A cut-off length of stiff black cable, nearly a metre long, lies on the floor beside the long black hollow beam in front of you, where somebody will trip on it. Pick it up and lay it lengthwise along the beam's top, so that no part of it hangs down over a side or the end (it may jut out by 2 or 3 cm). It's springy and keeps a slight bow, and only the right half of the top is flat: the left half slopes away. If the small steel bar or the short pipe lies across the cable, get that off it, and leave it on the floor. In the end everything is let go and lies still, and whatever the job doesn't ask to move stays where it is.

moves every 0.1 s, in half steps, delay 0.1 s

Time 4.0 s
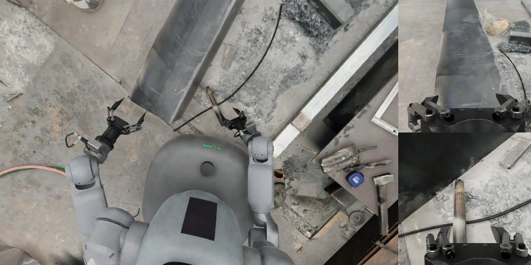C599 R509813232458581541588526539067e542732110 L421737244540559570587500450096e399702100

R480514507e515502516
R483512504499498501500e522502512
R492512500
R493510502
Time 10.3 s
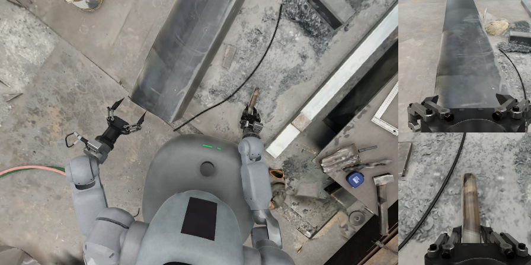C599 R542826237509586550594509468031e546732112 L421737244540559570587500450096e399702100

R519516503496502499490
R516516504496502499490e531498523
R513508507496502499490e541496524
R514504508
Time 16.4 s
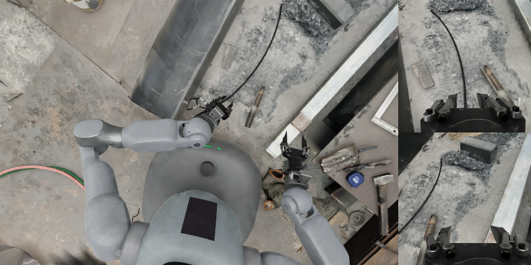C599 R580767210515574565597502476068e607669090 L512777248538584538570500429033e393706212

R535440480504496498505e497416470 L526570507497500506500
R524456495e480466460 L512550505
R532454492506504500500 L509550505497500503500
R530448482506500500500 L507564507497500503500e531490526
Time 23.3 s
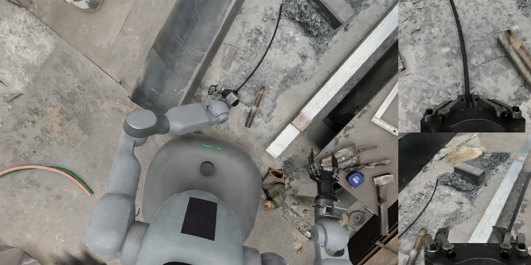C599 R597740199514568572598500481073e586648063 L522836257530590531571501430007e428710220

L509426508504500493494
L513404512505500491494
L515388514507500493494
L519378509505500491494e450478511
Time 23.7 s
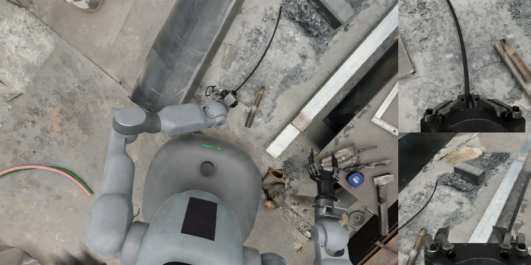C599 R597740199514568572598500481073e586648063 L520823257531589533571501430007e420707223

L520372508505500491494e449478508
L517372511507500490494
L519372509507502490494
L515372514507500493494
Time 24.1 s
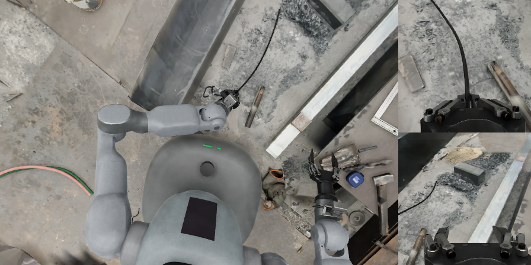C599 R597740199514568572598500481073e586648063 L522801257534587536571501430007e411702225

L518370516507500493494
L519370518507500490494
L516372521507500493494
L516374521505500494494e494446533
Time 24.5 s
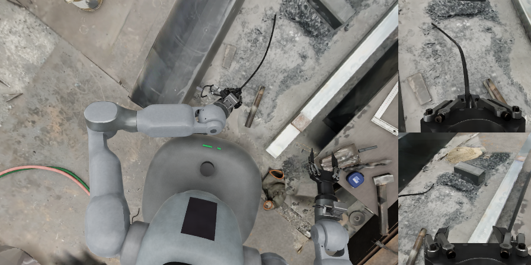C599 R597740199514568572598500481073e586648063 L523778259537585538571500430007e406695229

L521370525507498493494e500438538
L515372530508498494494
L518378525505498494494
L518374530505498494494
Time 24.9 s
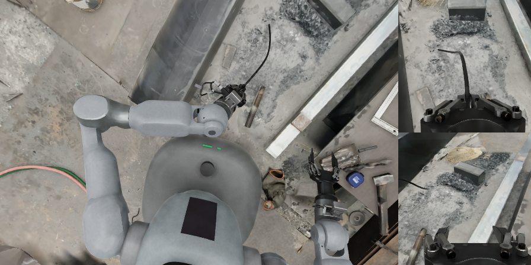C599 R597740199514568572598500481073e586648063 L525756262539583540572500430007e405685235

L518372530507498495494e508430532
L518372530508498494494e511420535
L517374532508498494494
L514380529505498494494
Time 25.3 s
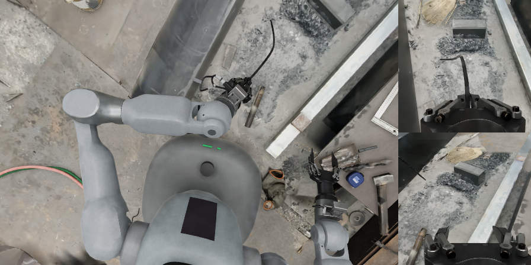C599 R597740199514568572598500481073e586648063 L527733267540581542573500432007e407672240

L512374541507496493494
L508376545508496494494e501414517
L498384555508496494494e491406513
L487388567508496494494
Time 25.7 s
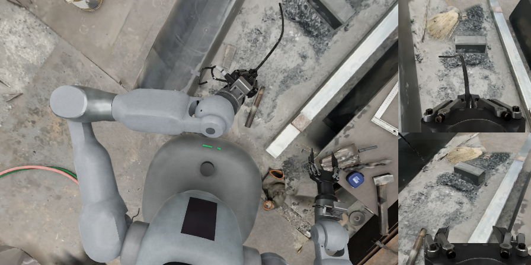C599 R597740199514568572598500481073e586648063 L529710273542579545574500432007e407660243

L475404575506492497494
L474404582503490497494
L469424581503490497494e483432495
L469440575503490497494e480434492
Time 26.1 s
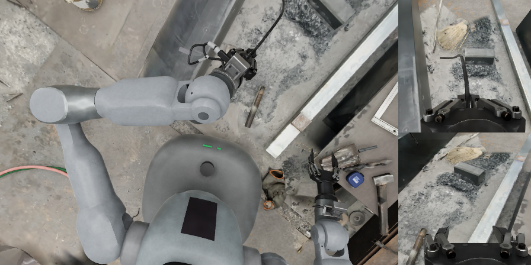C599 R597740199514568572598500481073e586648063 L525694286541578548576500435007e404648243

L466456569503490500494
L481470545503494500494
L477474546501494499494e487456491
L471476555501494499494e485438486
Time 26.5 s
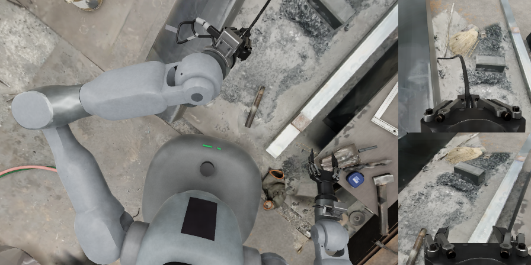C599 R597740199514568572598500481073e586648063 L519687296539578550579500438007e401639242

L459468571504490498494
L472476551503492500494
L480484539503494500494e495462490
L483486536e495464490
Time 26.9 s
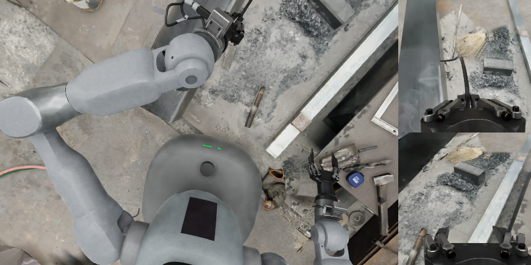C599 R597740199514568572598500481073e586648063 L514685306537578551581500442007e399630240

L480486536503496500494
L482486532
L487486526e498468490
L488484525504496498494e500462489
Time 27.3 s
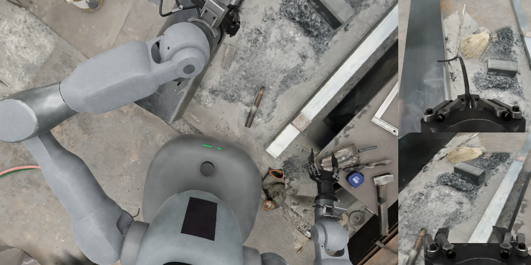C599 R597740199514568572598500481073e586648063 L511684311536578551582500443007e398626238

L490484520
L495488514
L495488514e505466491
L495488517501498499494e508458488
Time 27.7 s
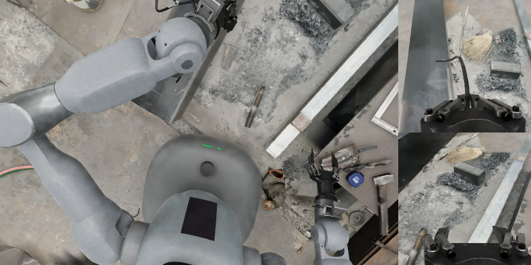C599 R597740199514568572598500481073e586648063 L509684314536577552583500444007e398621237

L494486516
L498488511
L499488507e504488496
L500488506e504488496
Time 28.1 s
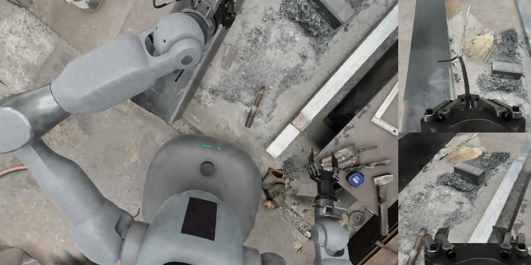C599 R597740199514568572598500481073e586648063 L508684315535578552583500444007e399617236

L503486506
L504488504
L504488504
L503488503
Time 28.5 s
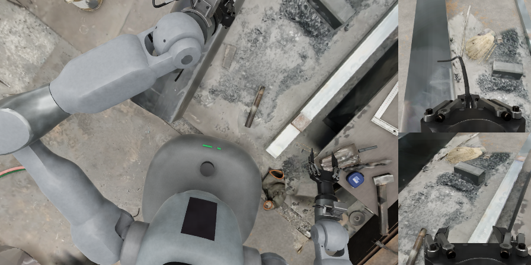C599 R597740199514568572598500481073e586648063 L507684316535577553583500444007e399616235

L503492503
L501494501
hold
hold
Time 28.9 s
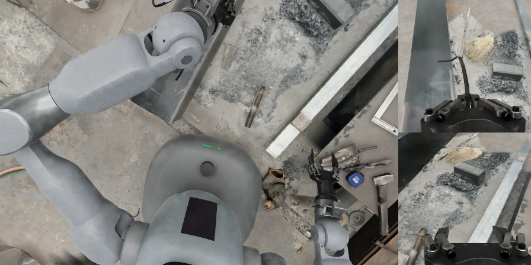C599 R597740199514568572598500481073e586648063 L508682316536577553583500445007e399616235

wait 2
L501530499497502503494
L506560497493504505494
L505578494492504506494
L496580499492502506494e523498508
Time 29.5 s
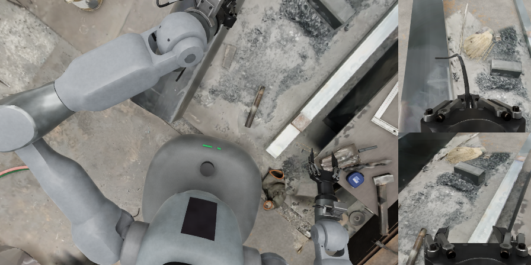C599 R597740199514568572598500481073e586648063 L509689316535579551582500443007e401617237

L494578500492502506494e524494506
L487574505493500507494
L489574506495500506494
L486578506493500505494
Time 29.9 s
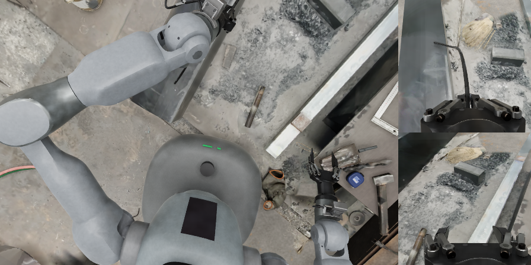C599 R597740199514568572598500481073e586648063 L509703316533582547581500442007e405618238

L485576505493500505494e522504509
L483574506495498506494e526500507
L482574508495498506494
L483574506493498505494
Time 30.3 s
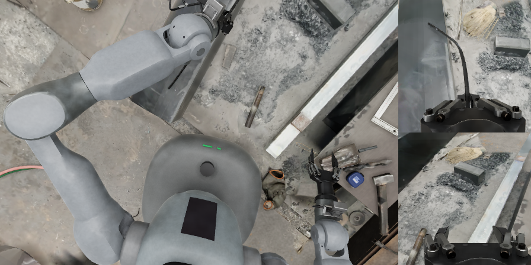C599 R597740199514568572598500481073e586648063 L507717317531585543581500441007e409621241

L480578507493500505494
L483576506496500504494
L480574507496498504494e527514509
L483576504493500505494e534512510
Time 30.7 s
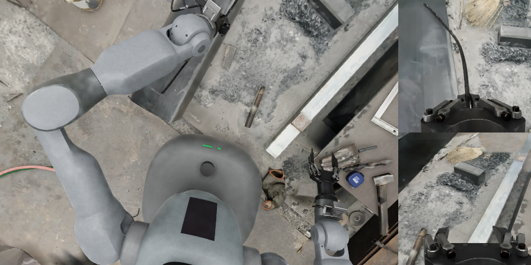C599 R597740199514568572598500481073e586648063 L504732318529587540581500442007e412627243

L482574508493500507494
L479574511493498507494
L479574508496498504494
L478572509497500503494
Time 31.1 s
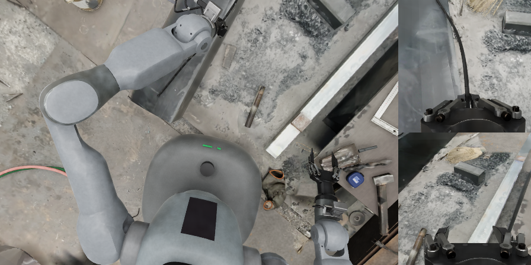C599 R597740199514568572598500481073e586648063 L502745319526589537581500442007e418631245

L478570507
L485546505
L486536506e519504503
L487534505e521502503
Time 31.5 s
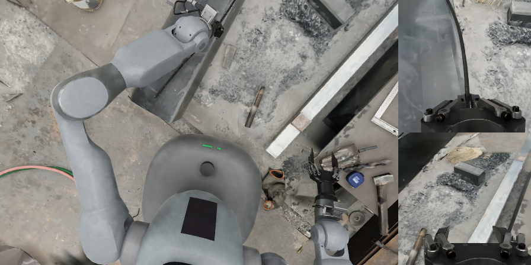C599 R597740199514568572598500481073e586648063 L499756320526590536581500441007e419637246

L483536504
L486530503
L490526502
L490520502
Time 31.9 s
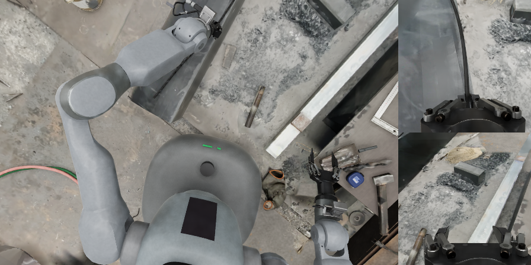C599 R597740199514568572598500481073e586648063 L498762321526590536581500441007e422638247

L490518502
L492518500e513500501
L492518500e516498501
L490516499
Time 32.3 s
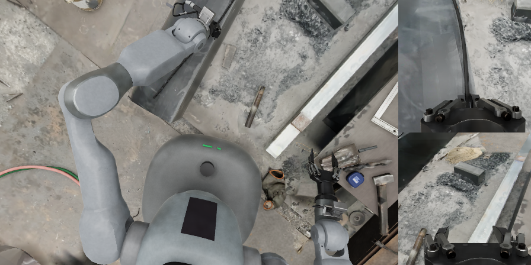C599 R597740199514568572598500481073e586648063 L497765321526590536581500441007e423639247

L490514502
L494510500
L494508497
L494506497
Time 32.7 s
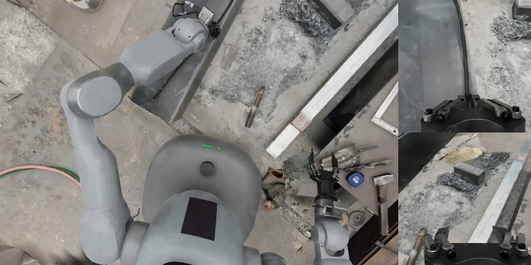C599 R597740199514568572598500481073e586648063 L497766322526590536581500441007e424639247

L494506497
L494506497
L494506497
L496504499
L499504499
hold
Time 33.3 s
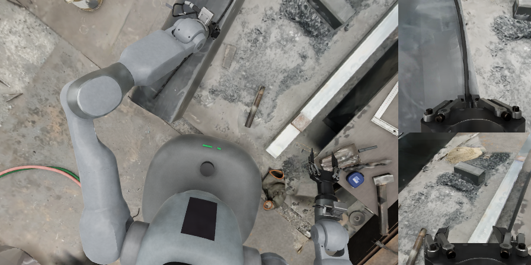C599 R597740199514568572598500481073e586648063 L496766322526590536581500441007e424639247

hold
hold
hold
L496500502500492500494
L490500505500486500494
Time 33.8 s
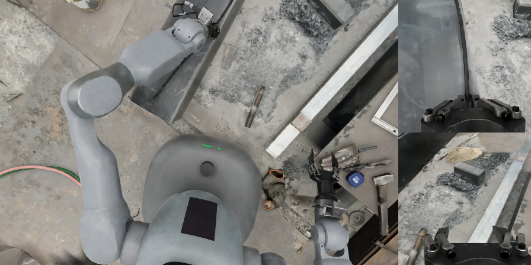C599 R597740199514568572598500481073e586648063 L495767322525590536582501442007e424640247

L499498501500490500494
hold
L504498498
L506498497
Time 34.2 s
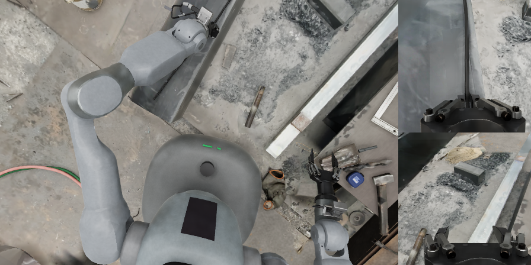C599 R597740199514568572598500481073e586648063 L494767323522590538585501447007e424640247

L506498497
hold
hold
hold
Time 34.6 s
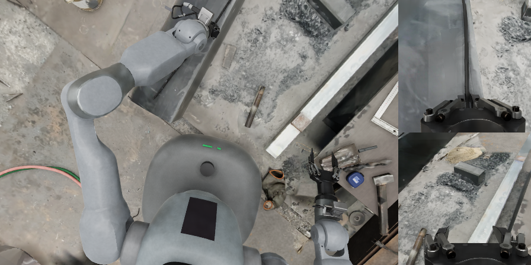C599 R597740199514568572598500481073e586648063 L495767322522590537585501447007e424640247

L500500500500500500523
L500500500500500500523
L500500500500500500518
L500500500500500500505
hold
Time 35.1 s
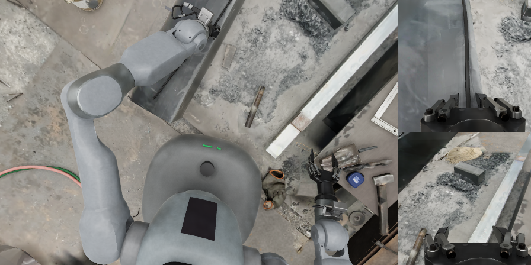C599 R597740199514568572598500481073e586648063 L495767322522590537585501447028e424639247

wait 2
L495476493
L491452486
L486428479501500499511
L486422468500502497511
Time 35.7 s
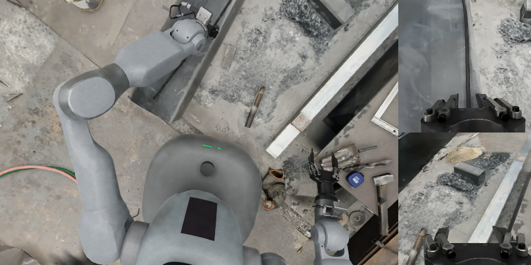C599 R597740199514568572598500481073e586648063 L493760321522590538585501447030e420635246

L482418454505502494522
L478416450514500491517
L476422437514502491524
L474426433512504492516e403474457
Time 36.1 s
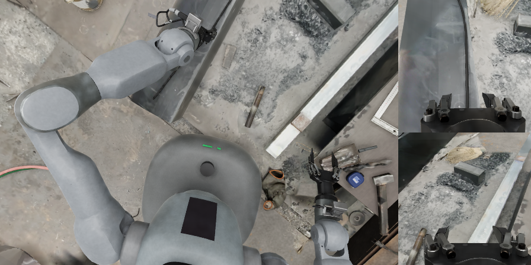C599 R597740199514568572598500481073e586648063 L489742314527586544585501448055e407624241

L485460457507502495509e437494474
L502490477
L504500493
hold
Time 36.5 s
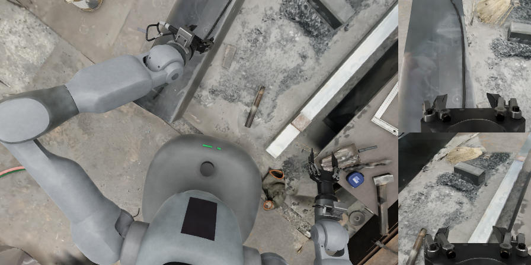C599 R597740199514568572598500481073e586648063 L486735307529583548585500447067e397621236

hold
hold
hold
hold
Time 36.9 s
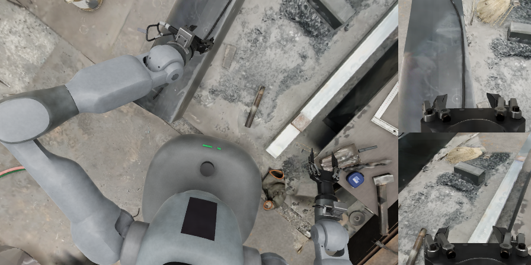C599 R597740199514568572598500481073e586648063 L487735307529583548585500447067e397621236

hold
hold
hold
hold
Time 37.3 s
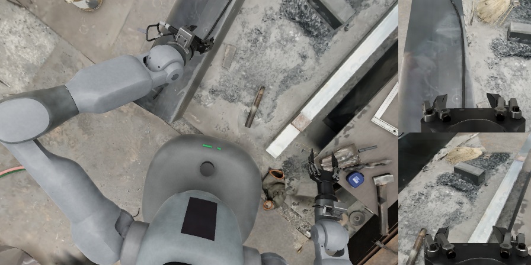C599 R597740199514568572598500481073e586648063 L487735307529583548585500447067e397621236

hold
hold
hold
hold
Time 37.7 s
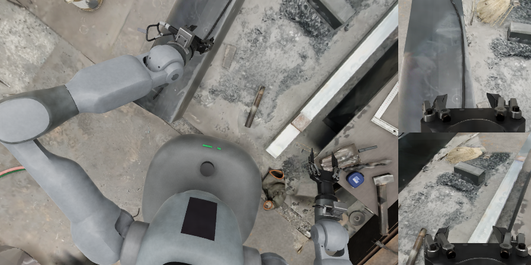C599 R597740199514568572598500481073e586648063 L487735307529583548585500447067e397621236

done
